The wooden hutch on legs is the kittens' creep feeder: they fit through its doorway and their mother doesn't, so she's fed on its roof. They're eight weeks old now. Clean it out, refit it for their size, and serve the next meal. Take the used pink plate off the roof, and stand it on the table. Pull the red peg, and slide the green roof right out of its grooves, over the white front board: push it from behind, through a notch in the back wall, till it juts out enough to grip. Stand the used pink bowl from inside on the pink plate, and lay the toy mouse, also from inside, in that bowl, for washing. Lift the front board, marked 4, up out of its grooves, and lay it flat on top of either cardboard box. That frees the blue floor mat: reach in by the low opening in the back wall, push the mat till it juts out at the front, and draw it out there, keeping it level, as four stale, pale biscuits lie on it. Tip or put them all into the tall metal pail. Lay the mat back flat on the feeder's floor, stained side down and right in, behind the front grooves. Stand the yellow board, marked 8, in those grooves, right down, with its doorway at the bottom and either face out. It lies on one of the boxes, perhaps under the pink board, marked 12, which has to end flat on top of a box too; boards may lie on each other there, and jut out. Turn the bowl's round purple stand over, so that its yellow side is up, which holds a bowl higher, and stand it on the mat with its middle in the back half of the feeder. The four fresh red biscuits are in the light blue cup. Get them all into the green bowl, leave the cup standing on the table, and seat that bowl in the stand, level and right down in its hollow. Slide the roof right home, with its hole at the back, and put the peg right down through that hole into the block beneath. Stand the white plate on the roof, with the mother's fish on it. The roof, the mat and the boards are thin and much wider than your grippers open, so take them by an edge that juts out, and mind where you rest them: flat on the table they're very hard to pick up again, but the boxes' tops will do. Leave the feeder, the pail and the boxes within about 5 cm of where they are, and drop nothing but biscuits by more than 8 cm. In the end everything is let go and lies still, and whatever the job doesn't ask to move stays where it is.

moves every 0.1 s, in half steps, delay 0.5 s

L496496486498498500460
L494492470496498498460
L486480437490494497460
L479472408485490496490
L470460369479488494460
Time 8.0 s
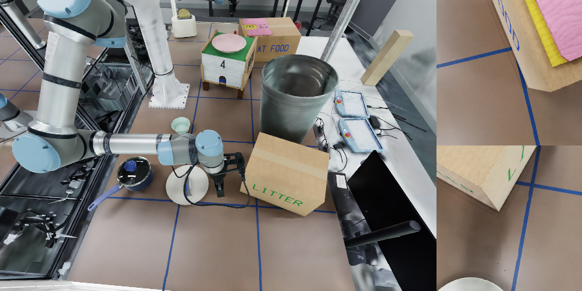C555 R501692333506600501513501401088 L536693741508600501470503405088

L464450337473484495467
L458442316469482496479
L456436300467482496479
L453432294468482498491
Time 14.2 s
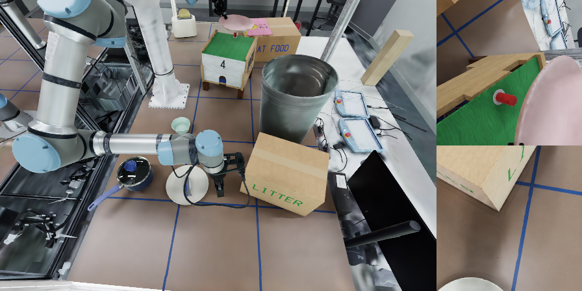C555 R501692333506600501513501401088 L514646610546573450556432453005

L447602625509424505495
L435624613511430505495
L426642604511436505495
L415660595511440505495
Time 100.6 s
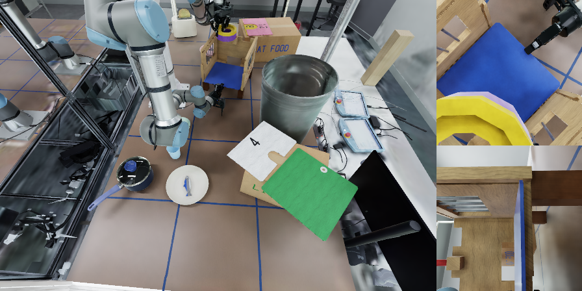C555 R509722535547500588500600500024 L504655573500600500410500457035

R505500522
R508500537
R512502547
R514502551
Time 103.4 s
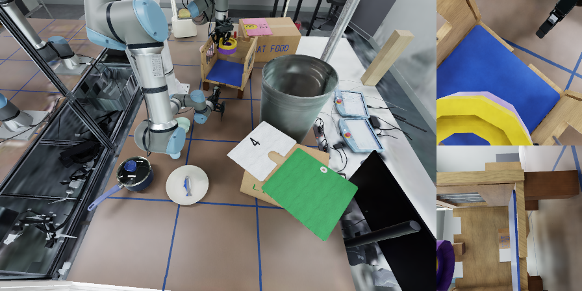C555 R502721521532506595493600496040 L506678573497600499406497465035

R401472276447414545508 L496568517
R404486274434422536500 L497564508
R408496273423430527500 L498564502
R416510272416438520500 L498558500
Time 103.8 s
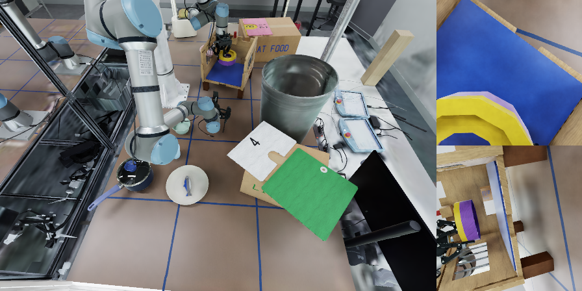C555 R491716497491516598476596482079 L506701579499600499404498472035

R422518272411442517500 L498550500
R424524271411446515500 L498536500
R424530271409448515500 L498524500
R421536276409448517500 L498514498500500500515
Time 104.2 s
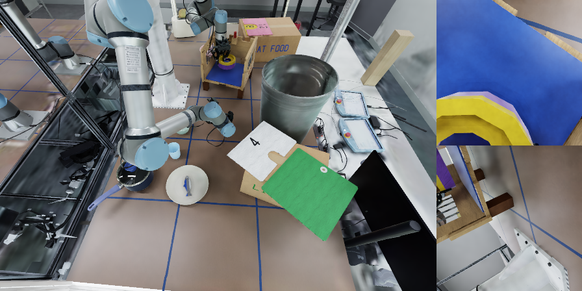C555 R479713471453528583470584455088 L506710581500600498403499475035

R416542283409448517500 L498508498500500500515
R411546309416450520500 L498504498500500500515
R406550336422454521500 L498502498500500500515
R415546379438462520500 L498502498500500500511
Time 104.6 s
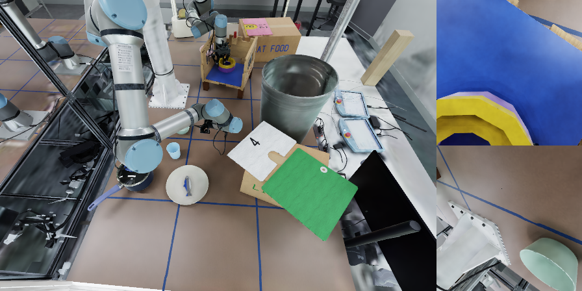C555 R469715444432549554480559422088 L506716582500600498403499475035

R427540412452470516500
R447528446467480510500
R466518470481488506500
R480510484490494503500
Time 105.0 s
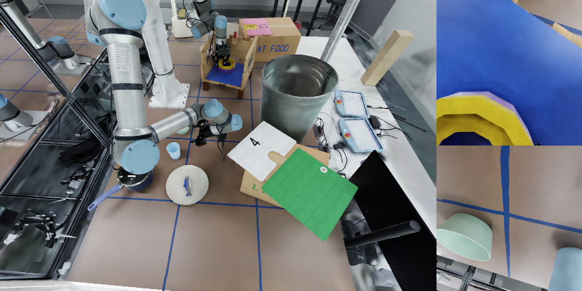C555 R459720419420557518496525403088 L506717582500600498403499475044

R489506493
R494504497
R496502498
R496502498
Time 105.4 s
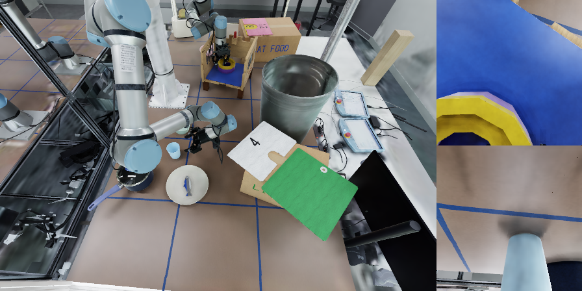C555 R450725407415552495508503400088 L506717582500600498403499475050

hold
hold
hold
R488506499
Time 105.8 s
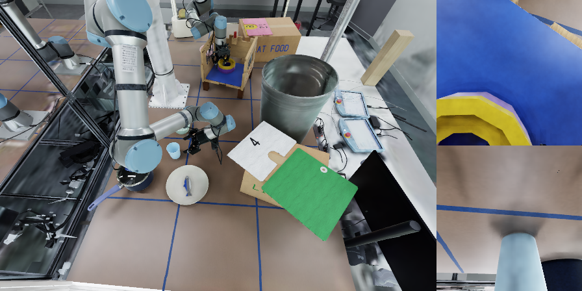C555 R449726406415551492509500400088 L506718581500600498403499475050

R478512499
R457524497
R441534497
R427540497
R419544496
R427540497
R437534497
R456522499500500500460
R472512501500500500460
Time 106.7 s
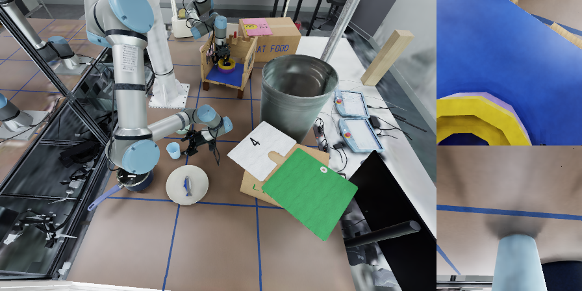C555 R444729404415551491510500400088 L506717581500600498403499475050

R484506502500500500460
R492502503
R497500504502500500460
R498500504502500500460
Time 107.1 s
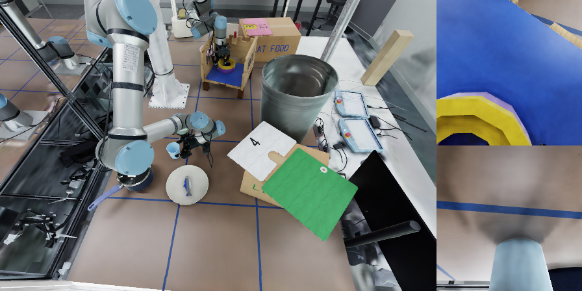C555 R436733404415551491510500400088 L506717581500600498403499475050

R498500504502500500460
R498500504502500500460
hold
R498484502 L500484500
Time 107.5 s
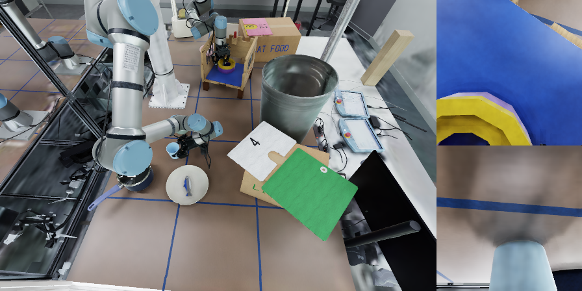C555 R433735403415551491510499401069 L506717581500600498403499475050

R500466502 L500468500
R501428508498506500490 L500430500
R505396511498510498490 L500398500
R512388535487532493490 L530370498503490496480
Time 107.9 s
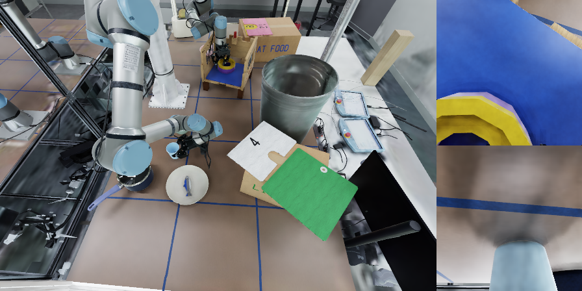C555 R433735403415551491510500401069 L506717581500600498403499475050

R519392558478554488490 L558352499507480493480
R521424574472568483490 L599346504511470489480
R524456580466574482490 L630346509514464486490
R523484578465570480490 L652352522516460484494
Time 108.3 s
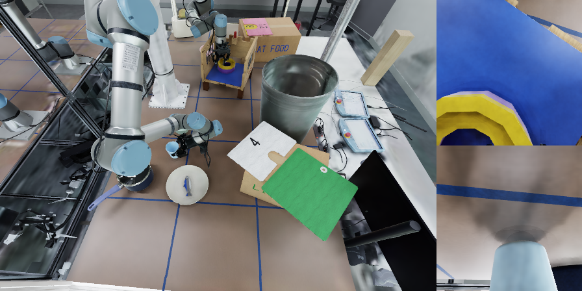C555 R433732404415551492510500400068 L506714582500600498403499475050

R521502572466564482490 L665356535516458484500
R518514566466558482490 L669368562518454484500
R516520563468554484490 L665374585518450486500
R515528561464552484490 L657388614520446485500
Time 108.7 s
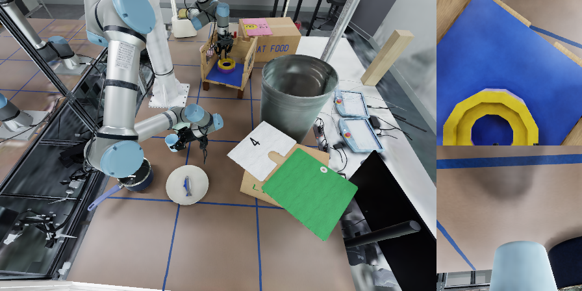C555 R434720409416555502492492401068 L512697582503600501405503469033

R513532561460552483490 L647400637520444485500
R516538565447554478490 L632418661520442485500
R516542569437554475490 L620434679520442483500
R514536569422548473490 L608452695520442483500
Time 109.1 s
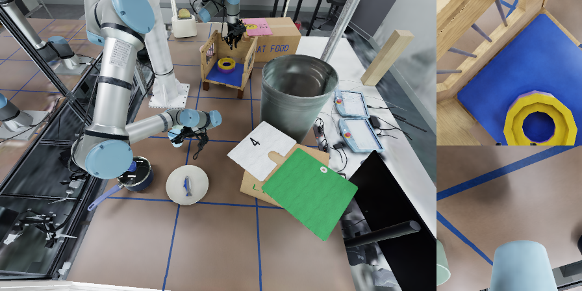C555 R437720417424563515464479409068 L531680586509599508412512453030

R512526567410540474490 L597466706522442485500
R509508559405526477490 L586482713522444485500
R503494546401514482490 L579492718523444487500
R498482534400502486490 L571504721523446487500
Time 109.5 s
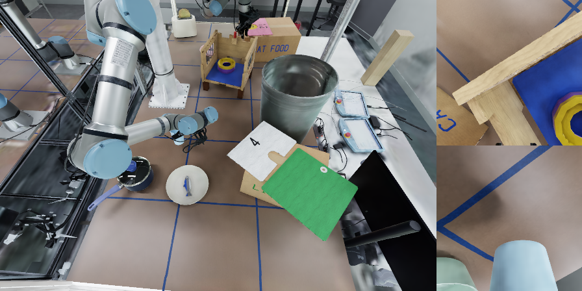C555 R439724425433572519444468423068 L549668601511598519426521436030

R495472529398496490490 L565512724523446487500
R495470525405494493490 L561520724523444487500
R495470523410494493490 L559528725523444487500
R495476523417496494490 L555538723525442487500
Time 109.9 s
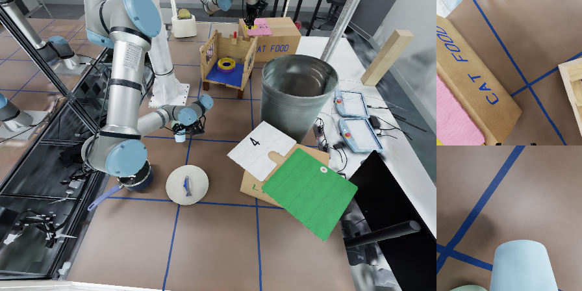C555 R441728432442582502429451449068 L561663624512595530445532423030

R497482523423498493490 L552548719524442485500
R497486525425498493490 L546560698525442487500
R497488527429500492490 L539568677525444487500
R497492529429500492490 L528568634521454489500
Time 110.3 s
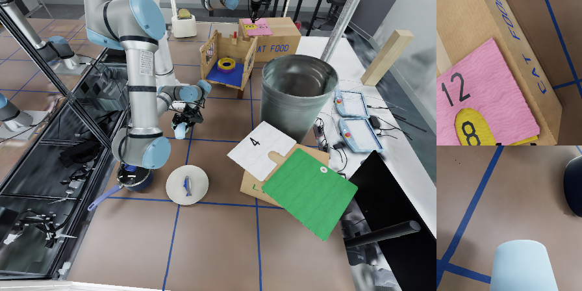C555 R440726436446578468426438473068 L570664651509591541465542416030

R498492531429500492490 L520564598517462490500
R498494532429500492490 L512546563511474493500
R498494534429498492490 L507530537507484495500
R496496535431498492490 L502518520504492498500
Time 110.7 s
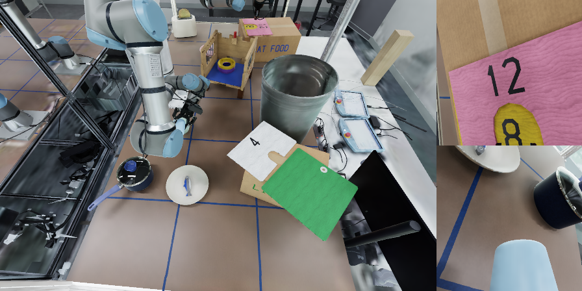C555 R440724438449564443425435494068 L576670676502586552488551415030

R496496537431498494490 L501512510
R496496533441498495490 L500508504
R497496529449500496490 L500506502
R498496520465500496490 L500504500
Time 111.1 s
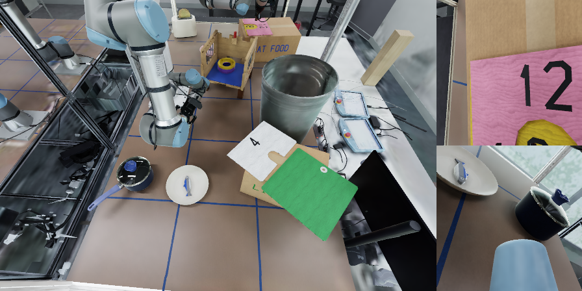C555 R440724442450546427423438513068 L579677690496582558505558418030

R499498512477500497490 L500504500
R499498508488500497490
R500498504
hold
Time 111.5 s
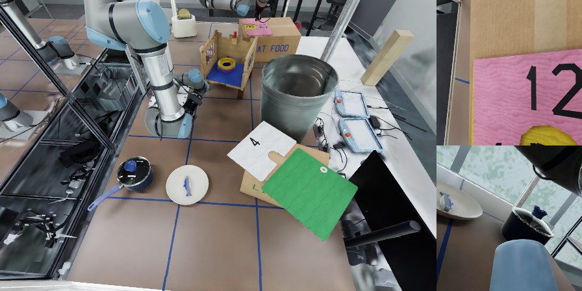C555 R439724445452525416421446529068 L579678691496581558507558419030

hold
hold
hold
hold
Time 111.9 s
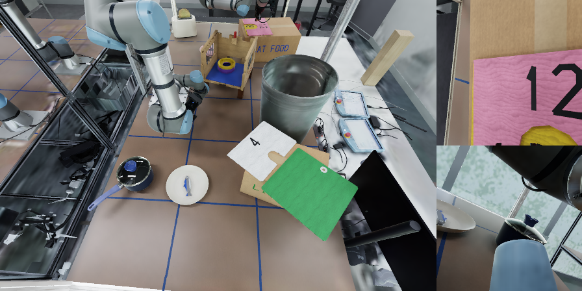C555 R439724447452516414420451535068 L579678691496581558507559419030

hold
R500500496508500501490
R499502492516500502490
R500502484535500504490
R501502476551500506490
R502500469567502508490
R504498465578500509490
R504498463584500510490
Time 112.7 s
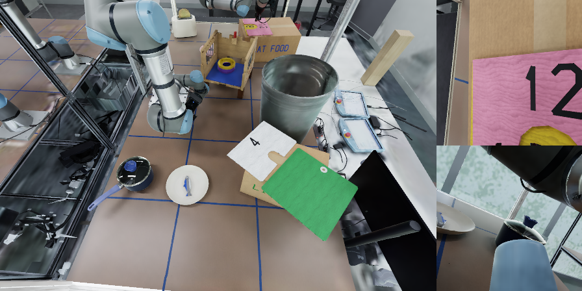C555 R439723447452516414420451535068 L579679691496581558507559419030

R504498463588500510490
R502498466590500509490
R502498468592500509490
R503500471592500509490
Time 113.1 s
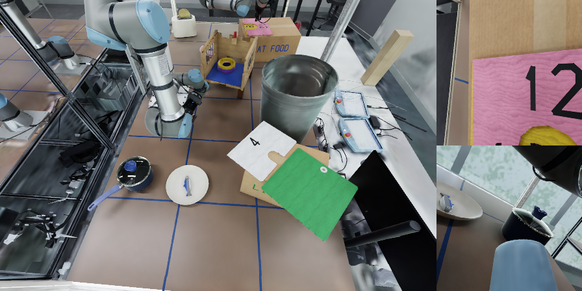C555 R439724445452530418421444526068 L579679691496581558507559419030

R503504475592502509490
R504506479590502507490
R504510481589504505490
R504512483585504504490
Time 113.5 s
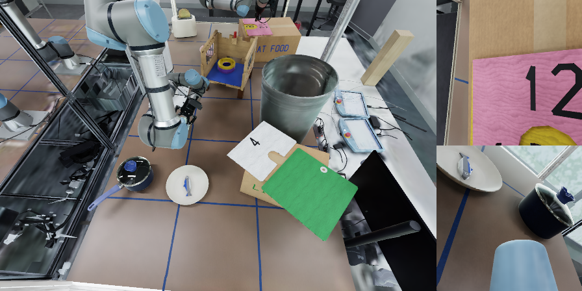C555 R440724441450552431423436507068 L579679691496581558507559419030

R502512484583506504490
R502508482583504506490
R499504478584500508490
R496496464586490514490
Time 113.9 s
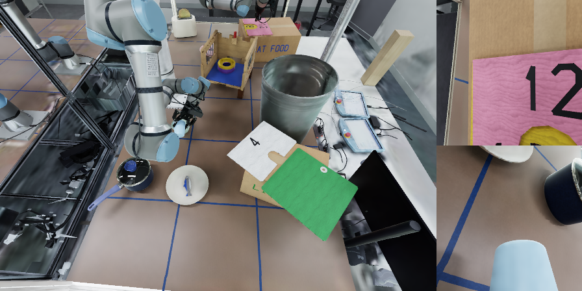C555 R440726437447574458426436480068 L579679691496581558507559419030

R492484453591480517490
R489472441585468522490
R484460435581460522490
R484456433569456522490
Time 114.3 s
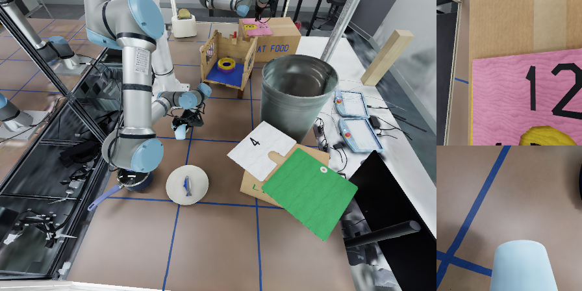C555 R441728435445583487426445460068 L579679691496581558507559419030

R482456438559454521490
R483458440551454520490
R483462444545454519490
R483462446541452519490
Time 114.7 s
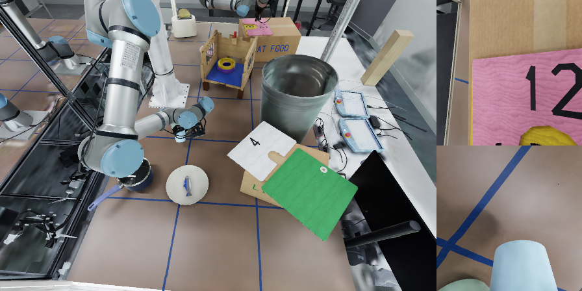C555 R440727430439579513433459438068 L579679691496581558507559419030

R483464446538450518490
R480470438539442520490
R478476432539434520490
R477516424539428520490
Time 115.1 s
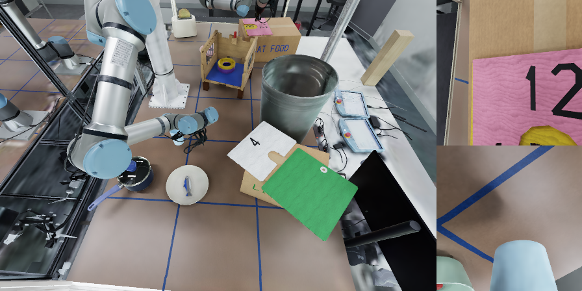C555 R438722422429568518451472418068 L579679691496581558507559419030

R474552420537424520490
R478584436528440517490
R484604454520456512490
R491594473511474509490
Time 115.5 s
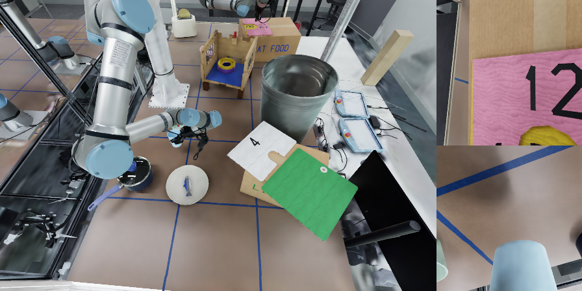C555 R436719416422561514469482407068 L579679691496581558507559419030

R494582487506486503490
R497556492502494502490
R498534496
R500518498500498500520
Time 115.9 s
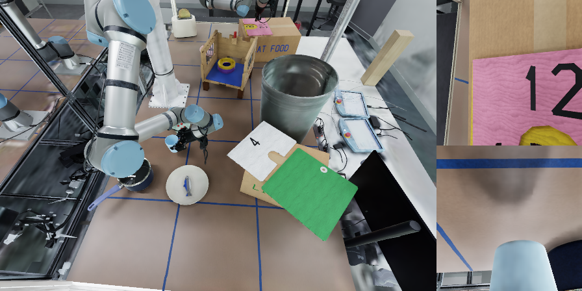C555 R434722407416554499498495400069 L579679691496581558507559419030

R500508500500500500520
R500504500500500500520
R500502500500500500520
R500500500500500500517
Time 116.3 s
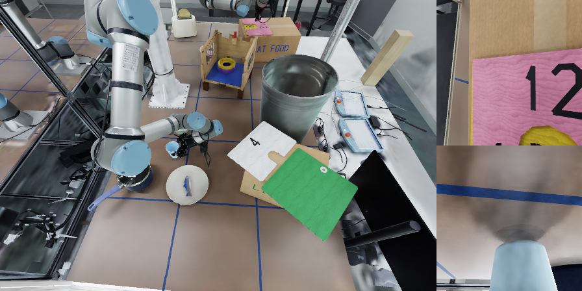C555 R433733404415551492509500400069 L579679691496581558507559419030

hold
hold
hold
R512492501
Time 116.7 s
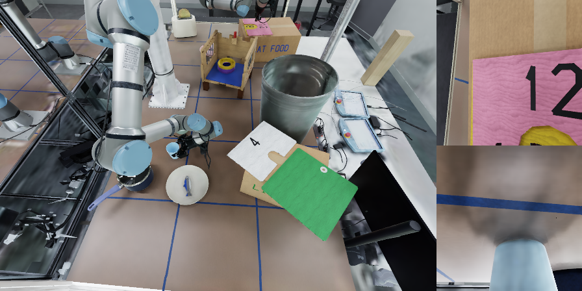C555 R433735404415551492510500400079 L579679691496581558507559419030

R525486503
R553468506
R580452509
R592444515507496491460
R595440521512492482460
R586442544524482463460
R576446565534472448490
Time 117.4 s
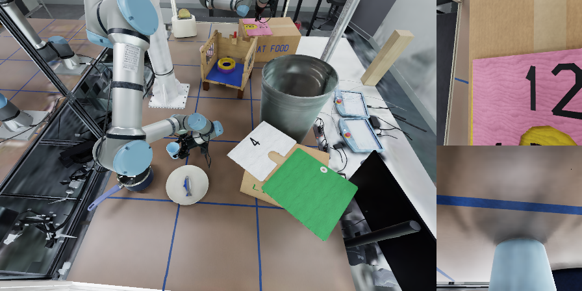C555 R434734404415551491510500400088 L579679691496581558507559419030

R560452594543466434460
R544456612548462426466
R527466628551460423477
R515472639553460423477
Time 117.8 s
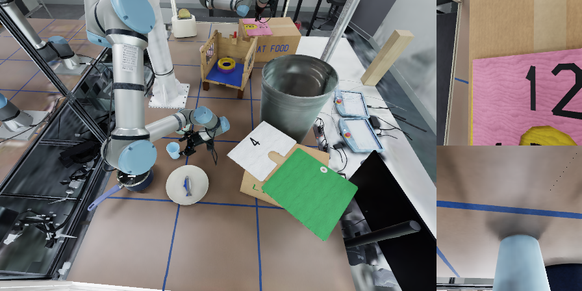C555 R444728405416554491511501401081 L579679691496581558507559419030

R505484640555462425488
R499494641555462425500
R493510624552468433500
R491520608547470438500
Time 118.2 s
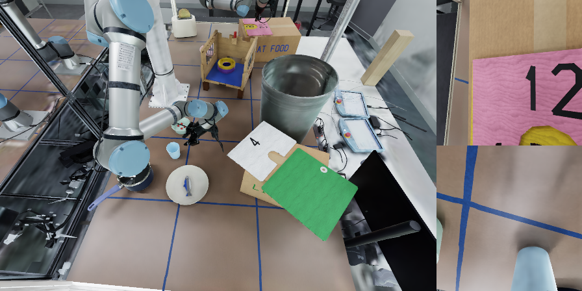C555 R451723415433574491526512404042 L579679691496581558507559419030

R490524582538478451500
R491524558530484462500
R494518535519490476500
R496514519512494486500
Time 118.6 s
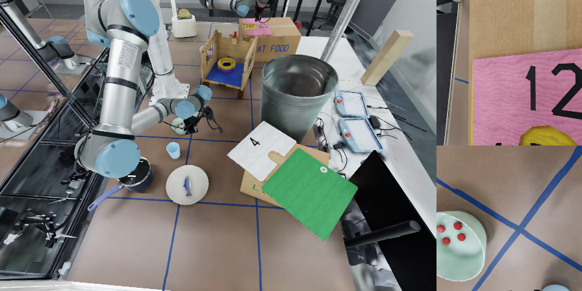C555 R453722430461592500548520414025 L579679691496581558507559419030

R497508508507496493500
R498504502
hold
hold
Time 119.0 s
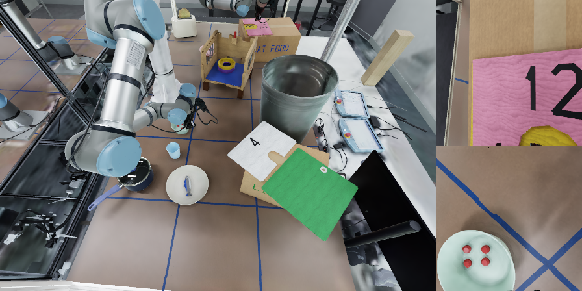C555 R452725441481597513561522424025 L579679691496581558507559419030

hold
hold
hold
hold
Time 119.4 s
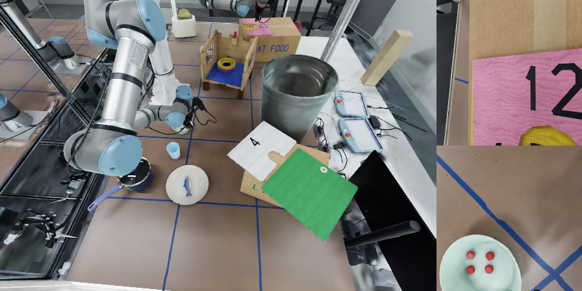C555 R451726443485598516564522426025 L579679691496581558507559419030

hold
hold
R498516504
R497530506
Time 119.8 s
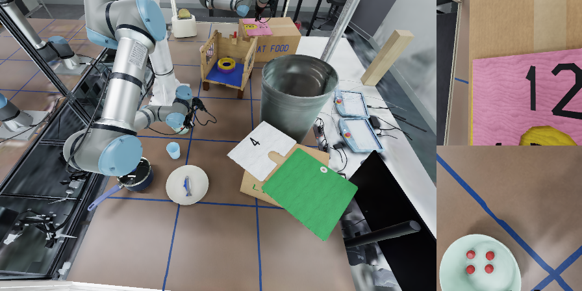C555 R451726443485598517564522426025 L579679691496581558507559419030

R493554511
R490572515
R490576517
R490574515
R491554513500502500476
R495534509500502500476
R497518506500502500476
R499508506
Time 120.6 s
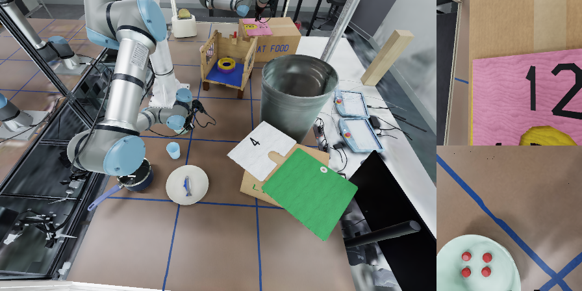C555 R450732444485598516564522426025 L579679691496581558507559419030

R500504504500500500489
R500504504
R500502502
hold
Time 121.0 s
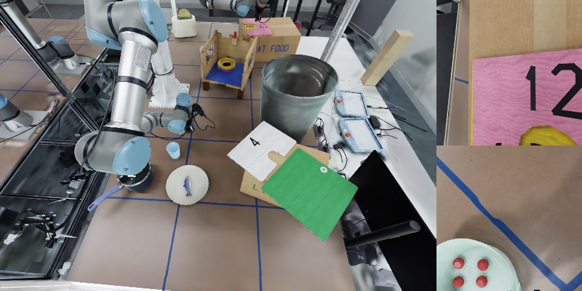C555 R449739445485598516564522426018 L579679691496581558507559419030

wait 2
R500486500
R500470500
R502434504500502500497
R505402507500504500497
R525382541500522504497
R541370574499538506497
R564378613499550508498
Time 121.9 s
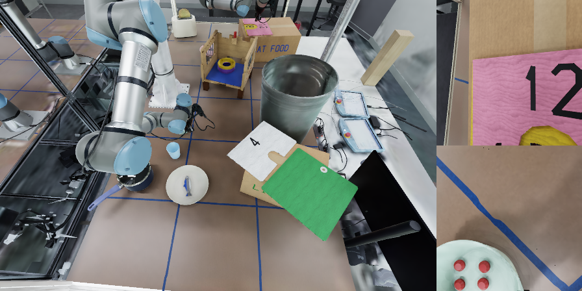C555 R449739445485598516564522426004 L579679691496581558507559419030

R582388645501558508498
R595404668501560508498
R602414679501560508498
R607424687501558508498
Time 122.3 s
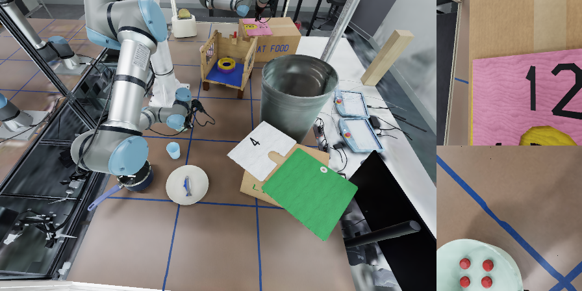C555 R450732446486598516563522425003 L579679691496581558507559419030

R608428693501558508498
R610436694499556508498
R608438695499556508498
R606440697499554506498
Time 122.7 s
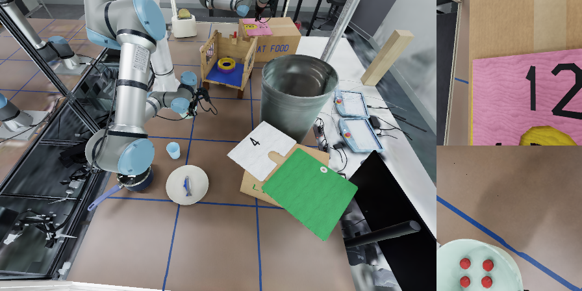C555 R459717462487597519543523412003 L579679691496581558507559419030

R606440697497554506498
R602442699497552506498
R599442702497550504498
R593442704496550502498
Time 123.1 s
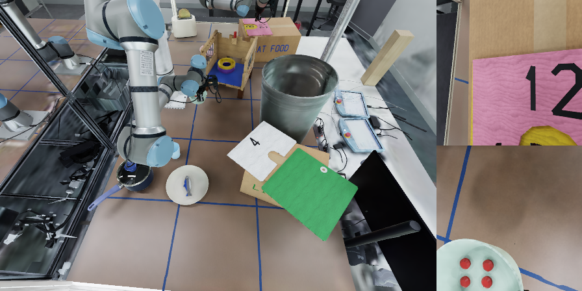C555 R472709485489597522520524405003 L579679691496581558507559419030

R589442705496550502498
R585442707496550498498
R580442710496548497498
R574444713497548492498
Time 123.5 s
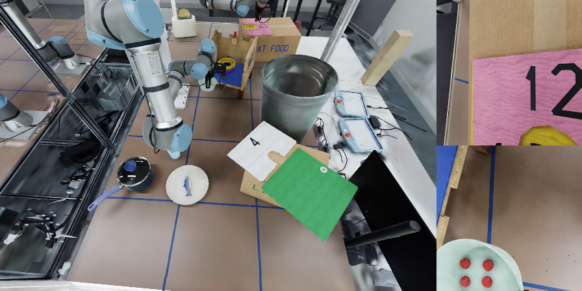C555 R484703508491597523498523403003 L579679691496581558507559419030

R566448714497550490498
R558462699497550488498
R552478683496550486498
R539498642497542488498
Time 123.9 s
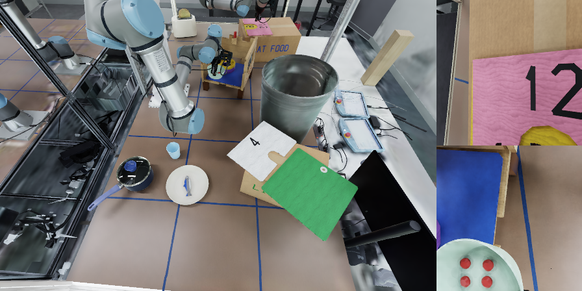C555 R495697532495597523477521405003 L579679691496581558507559419030

R529512609497536490498
R517514571497524492498
R509510541500516496498
R505504524500508498498
